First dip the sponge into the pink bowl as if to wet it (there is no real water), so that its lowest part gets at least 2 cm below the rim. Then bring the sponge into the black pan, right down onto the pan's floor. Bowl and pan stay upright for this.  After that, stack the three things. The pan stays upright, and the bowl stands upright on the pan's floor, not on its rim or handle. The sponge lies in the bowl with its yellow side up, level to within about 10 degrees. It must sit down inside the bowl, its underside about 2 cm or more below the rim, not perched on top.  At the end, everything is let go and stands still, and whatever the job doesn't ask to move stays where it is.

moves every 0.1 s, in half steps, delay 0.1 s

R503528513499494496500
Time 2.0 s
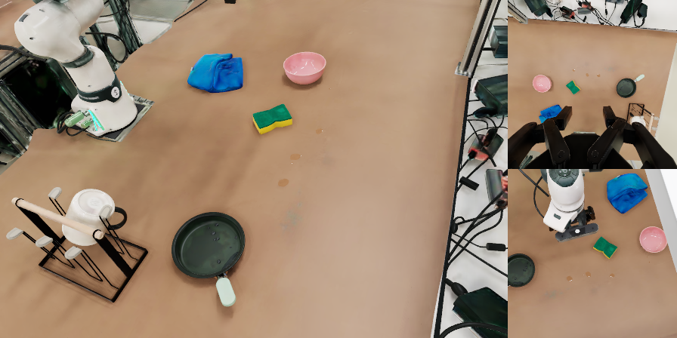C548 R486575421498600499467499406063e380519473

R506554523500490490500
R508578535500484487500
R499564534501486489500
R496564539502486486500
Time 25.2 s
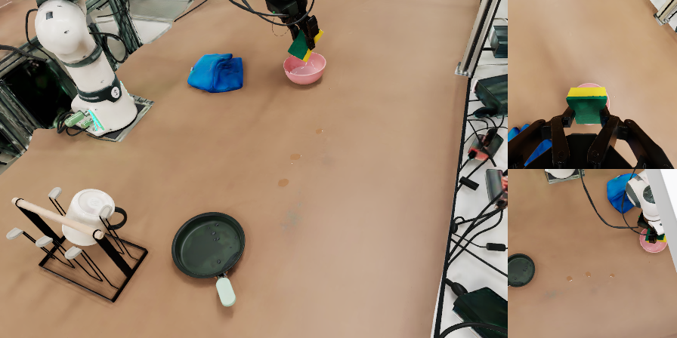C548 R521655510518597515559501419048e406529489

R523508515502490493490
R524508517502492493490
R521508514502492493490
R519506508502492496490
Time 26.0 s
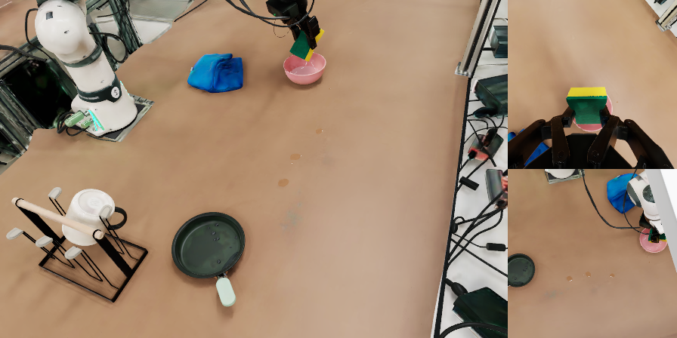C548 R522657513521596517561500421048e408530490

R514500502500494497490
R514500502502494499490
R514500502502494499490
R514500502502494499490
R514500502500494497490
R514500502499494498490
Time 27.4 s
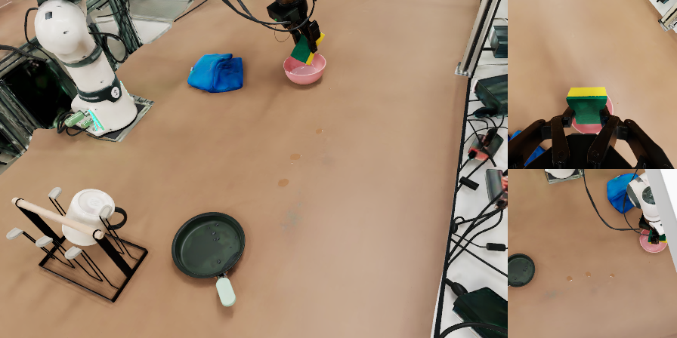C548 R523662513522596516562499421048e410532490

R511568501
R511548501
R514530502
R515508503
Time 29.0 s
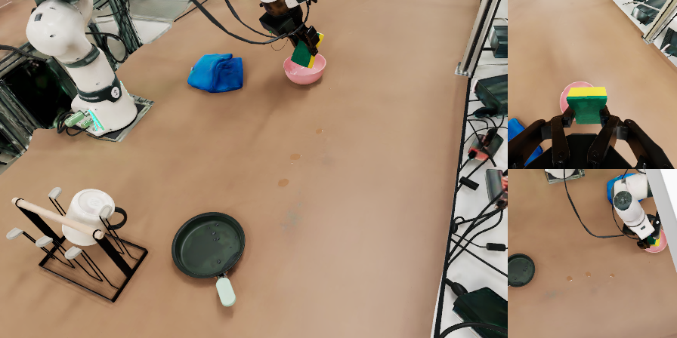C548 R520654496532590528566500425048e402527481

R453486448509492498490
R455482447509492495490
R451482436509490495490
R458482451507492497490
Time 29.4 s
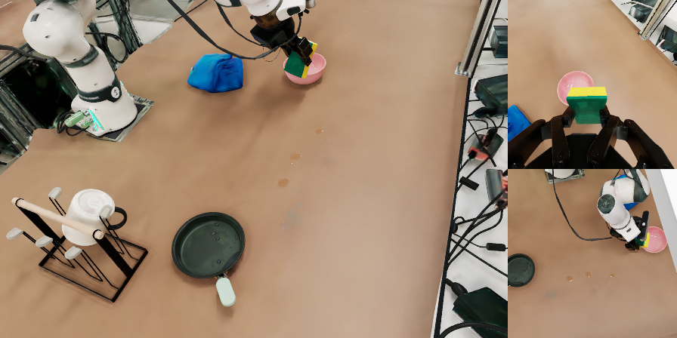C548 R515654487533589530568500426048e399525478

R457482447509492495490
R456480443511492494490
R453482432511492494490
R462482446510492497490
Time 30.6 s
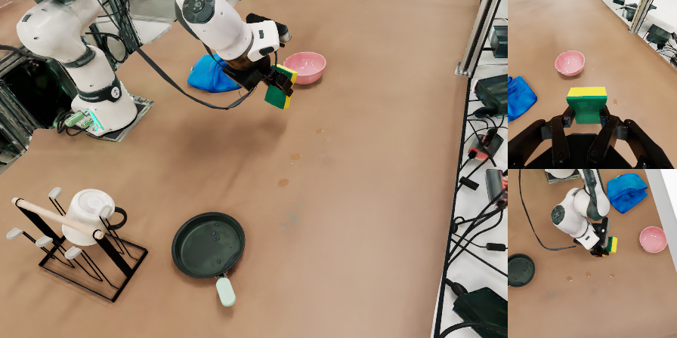C548 R499654454536585538572501430048e392523470

R469478445511494491490
R469478443511492491490
R467478434511492491490
R477478446509494492490
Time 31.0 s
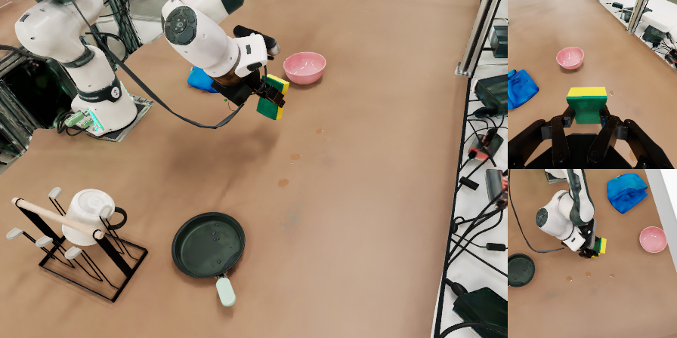C548 R493654444538583541573501431048e391523467

R478480438509492492490
R479482435509492492490
R474486423509490492490
R480490434508490494490
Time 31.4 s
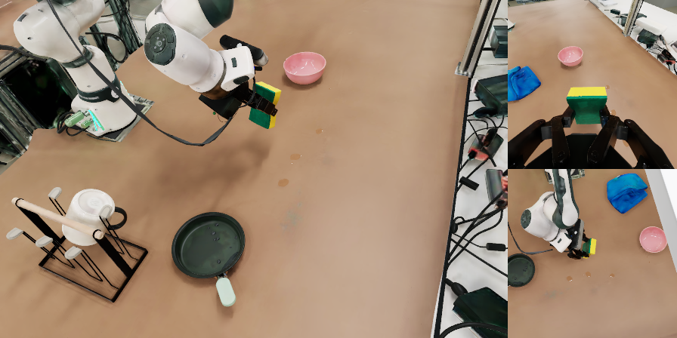C548 R488652433541580544573500432048e390523464

R478494431509490495490
R475496428509490495490
R470496419509488495490
R476496432507490497490
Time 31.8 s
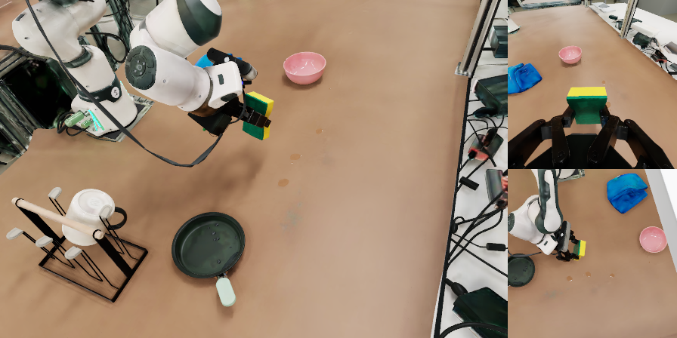C548 R483652423543577547574500433048e391525459

R475496428507490497490
R473496424507488497490
R468494415509488495490
R475496430507490497490
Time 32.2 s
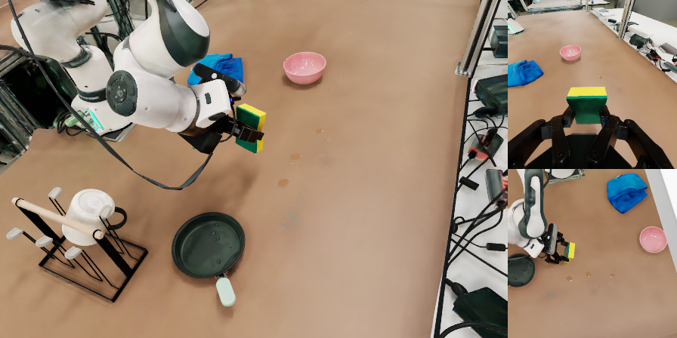C548 R479652412544574550575500434048e393527454

R471496426507490497490
R470496424507488497490
R465496415507486497490
R472496430507488497490
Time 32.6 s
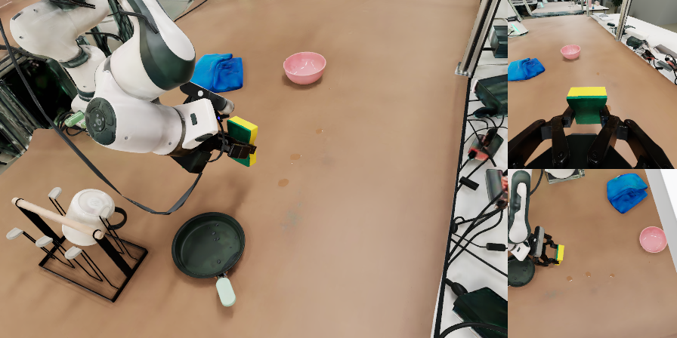C548 R475652403546572552576499435048e394530449

R470498427507488497490
R467498424507488497490
R462498415507488497490
R468498428507488499490
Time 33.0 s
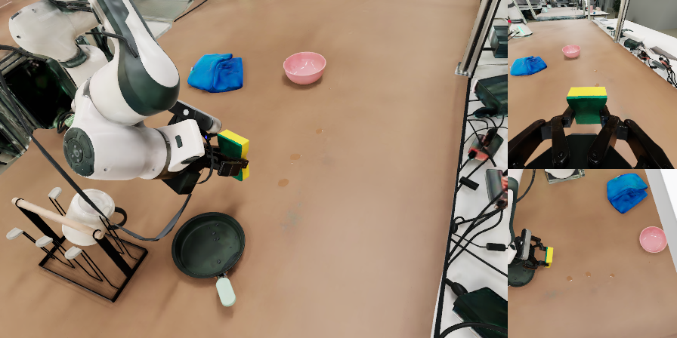C548 R470652391547569555577498436048e396535441

R466498425509488498490
R464498424509488498490
R460498414507486497490
R466498429506488498490
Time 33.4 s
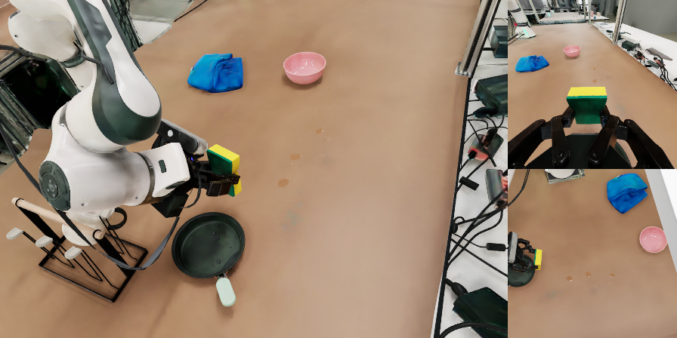C548 R466652382548567557577498437048e397540435

R464500426509488498490
R463502425509486498490
R458502416509486498490
R465504431507486499490
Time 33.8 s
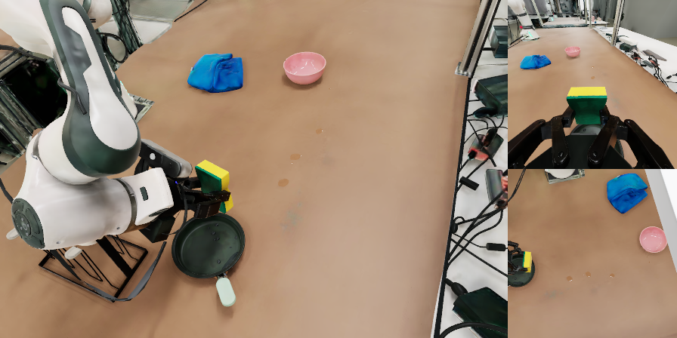C548 R462651371549564559578498438048e396547427

R467520437507486497490
R473530447509484495490
R475536453511484494490
R481532461511486494490
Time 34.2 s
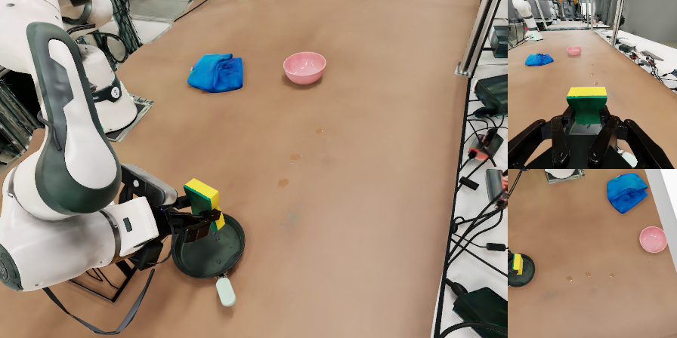C548 R457654362549561562580497440048e395556419

R486530473509488495490
R493526482509488495490
R497520490506490495490
R499514493506490495490
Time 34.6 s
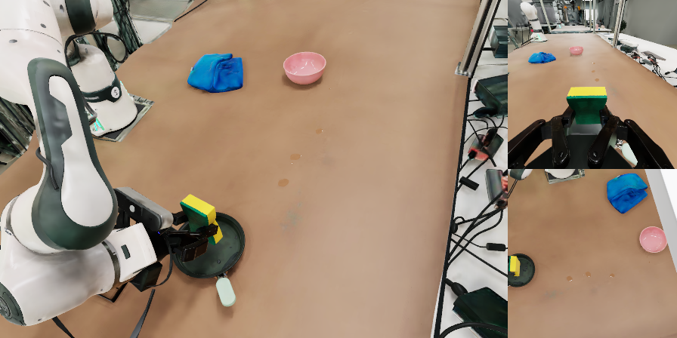C548 R455661358548558565581498442048e394566412

R499508496506490495490
R497504497506492495490
R497506497506492495490
R496508498506492495490
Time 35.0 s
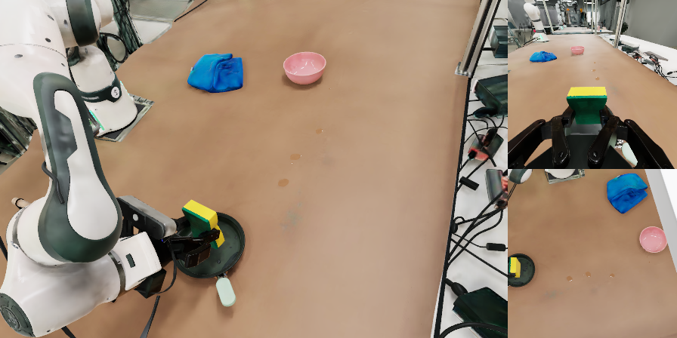C548 R455663357548557567582498443048e394569410

R496504498506492495490
R496500498506494495490
R497494500505494496490
R499490498505494496490
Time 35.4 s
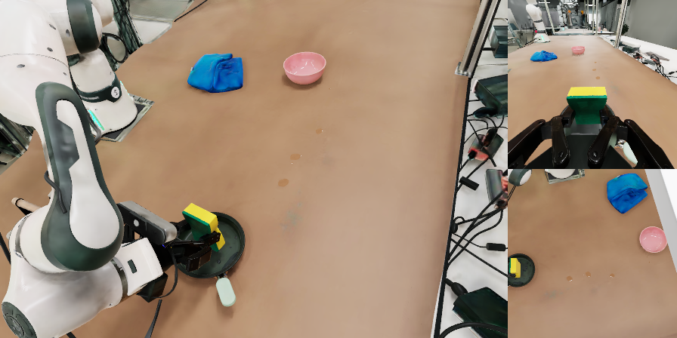C548 R455666357548556568583497444048e394572409

R500488500505494496490
R498488501505494496490
R498490501503496497490
R497490503504496499490
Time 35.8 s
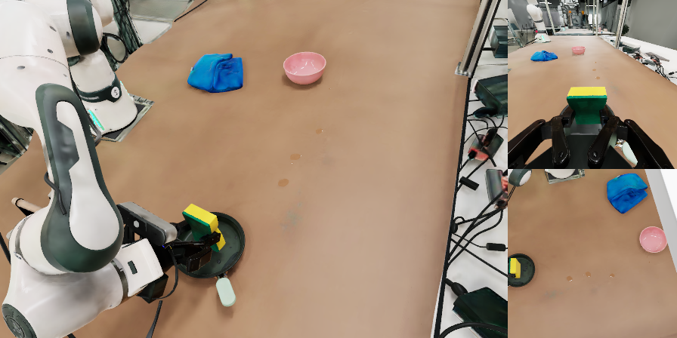C548 R455665357548556568583497444048e394573409

R497490503504496499490
R497490503504496499490
R497490503504496499490
R497490503504496499490
R497492500
R499496498
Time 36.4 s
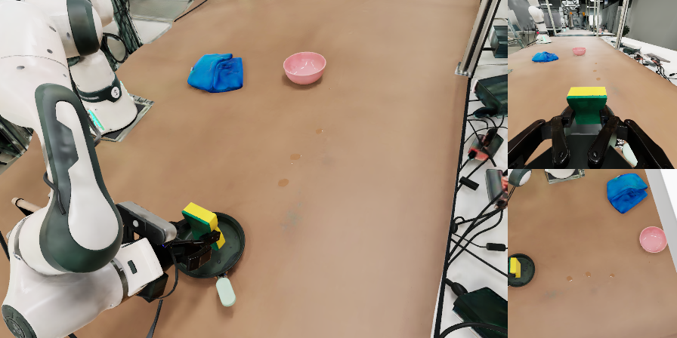C548 R455664357547555569584497445048e393573409

hold
hold
hold
hold
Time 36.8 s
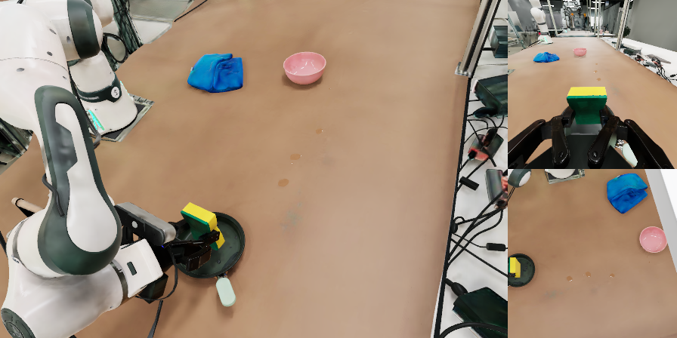C548 R455664357547554570584497446048e393574408

hold
hold
hold
hold
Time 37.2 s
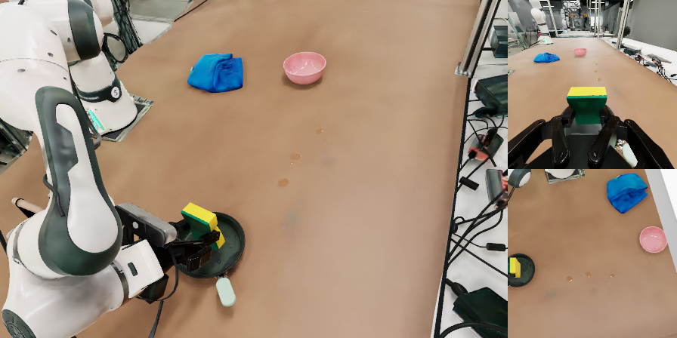C548 R455664357547554570584498446048e393575408

R498514501502500499490
R498526501503500497490
R498538501
R500544500
R502538499
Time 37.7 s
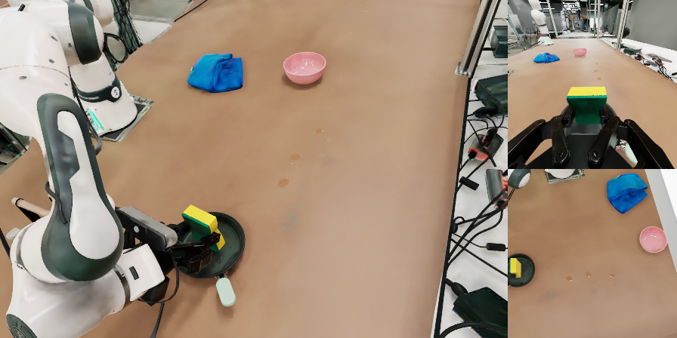C548 R454668358547553571584499445048e393577407

R505532496
R505526493
R505522493
R504520492
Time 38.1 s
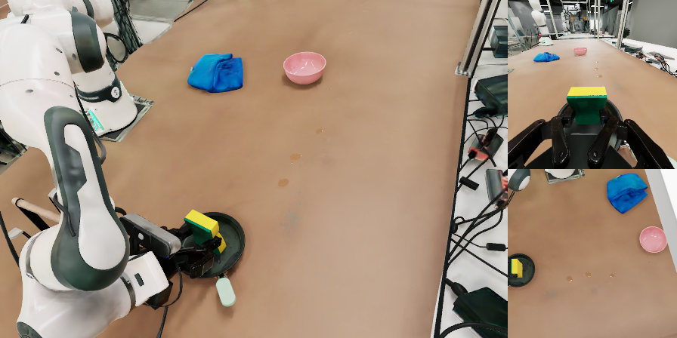C548 R454672358547552572584500446048e393581406

R504520492
R504522492
R502520493496500495516
R502516496495500497516
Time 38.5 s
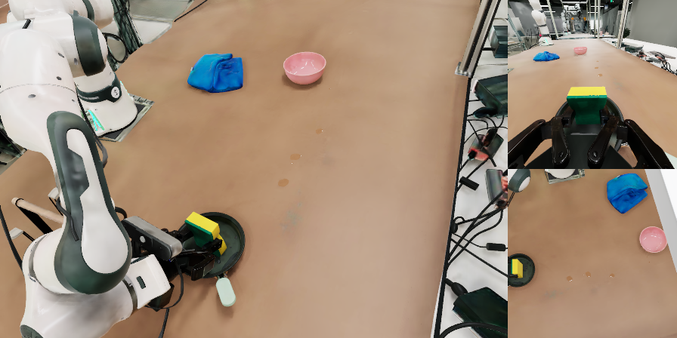C548 R454674358547552572584500446048e393582406

R502512496495500497516
R503510495495500497511
R503508495495500497500
R503508495495500497500
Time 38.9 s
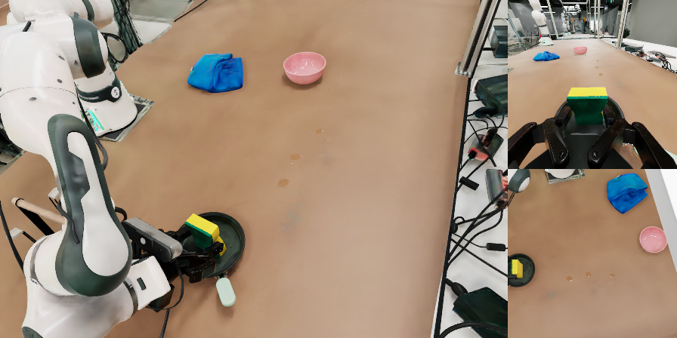C548 R454674358547551572584500446063e393583406

R503508495495500497500
R503508495495500497500
R503508495
R503508495
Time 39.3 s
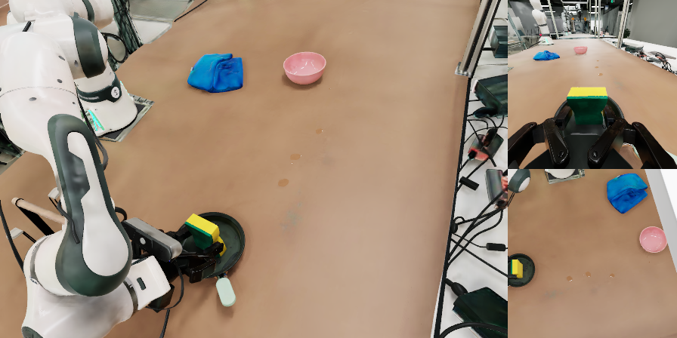C548 R454675358547552572584499446063e393583406

R503506497
hold
hold
hold
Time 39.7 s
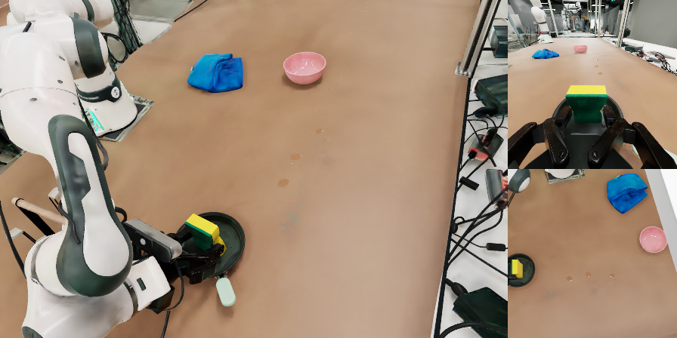C548 R454675357547552571584498446063e393583406

hold
R499500496
R495500491
R490500485
R487500480
R484500474
R483498473
R478484466492498509500
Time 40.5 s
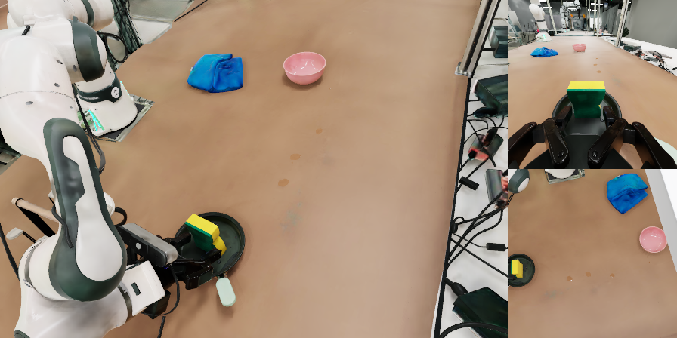C548 R453676354548553569583496445063e391584405

R472470461483498517500
R473450470472496525500
R475436479465496533500
R482422499462496536500
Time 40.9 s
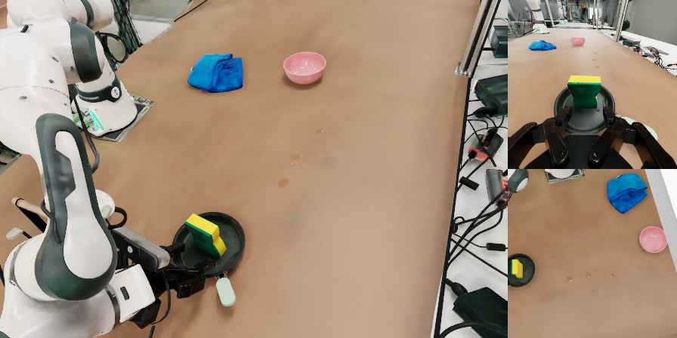C548 R450674347546561564583494445063e391582406

R484414515460496537500
R482416532463498537500
R480420542462500536500
R480436549464502534500
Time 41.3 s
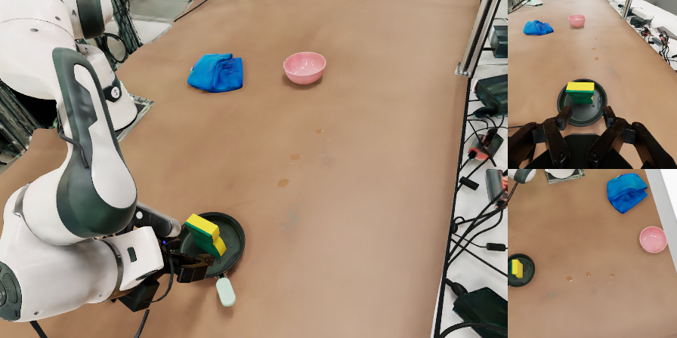C548 R452662344532582547586496449063e399562417

R480450555462504533500
R481466556462504533500
R481474556461504531500
R482480558461504528500
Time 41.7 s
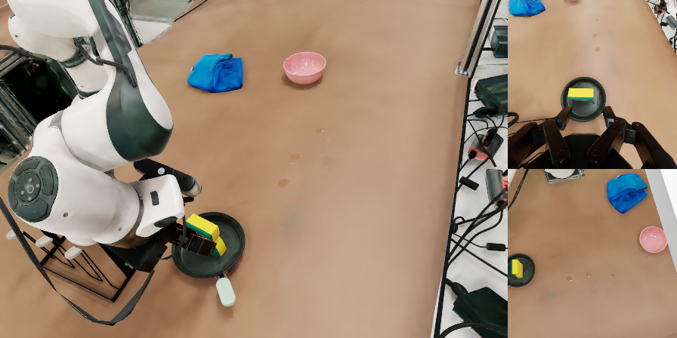C548 R454656347518594528586498449063e403547431

R484484557461504528500
R485486558461504528500
R487486557460502527500
R484486547473548521500
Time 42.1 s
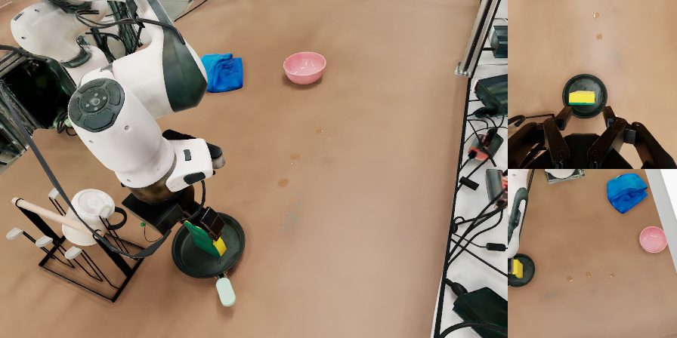C548 R455656351504600507586500449063e404538443

R479488538487592513500
R472488523495626507500
R468488511498640504500
R475488507498648501500
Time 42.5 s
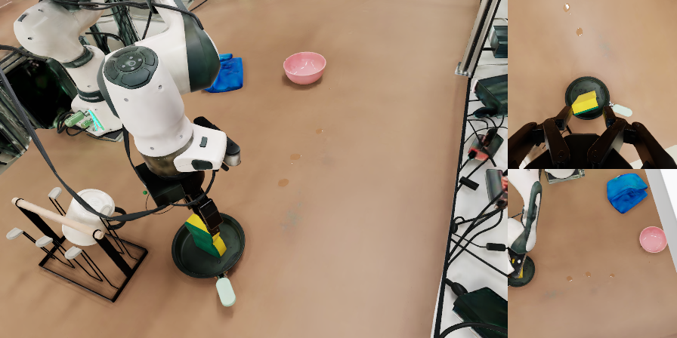C548 R455655355500600501556501417063e405535450

R486490511499650498500
R491490515499652498500
R494492515499652498500
R493494513500652500500
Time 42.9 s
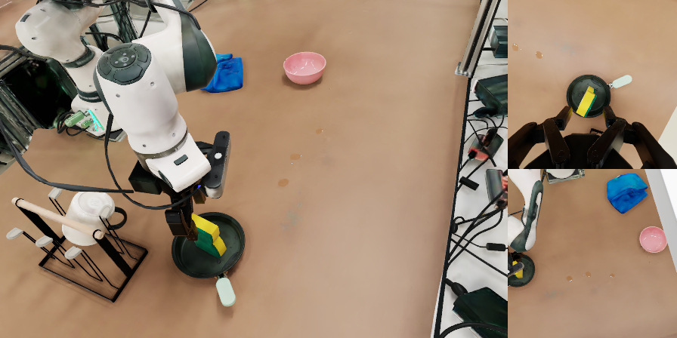C548 R454655355500600500473500404063e406534453

R493496511500652500500
R492498506500654500500
R491500505500654500500
R491502505498654501500
